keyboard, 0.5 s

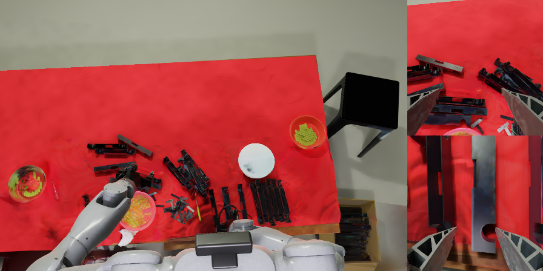R 87 1497 118, -16 97 21, 98 14 11, 49. L -269 1301 311, 16 79 59, 98 -4 -22, 83. Camera 1524, -1 94 34, 100 1 0

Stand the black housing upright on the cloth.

R> d8 r4 w3 q1 j2
